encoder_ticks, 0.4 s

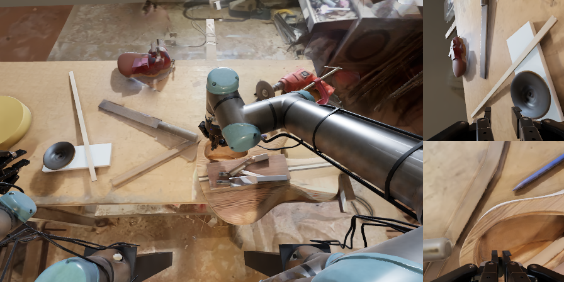R joints 108 -81 118 -125 -88 -129, 405 -27 75, -5 3 -100, -54 -84 1, 9. L joints 135 -91 149 -185 -134 -48, 320 552 166, 80 -18 -57, -56 13 -82, 30. Camera 77 1 757, 45 -2 -90, -1 -100 1
3276,1130,3389,624,1051,580,9,3581,1013,3741,-61,523,1505,30

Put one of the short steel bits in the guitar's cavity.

3277,1163,3411,570,1051,582,0,3581,1013,3741,-61,523,1505,30
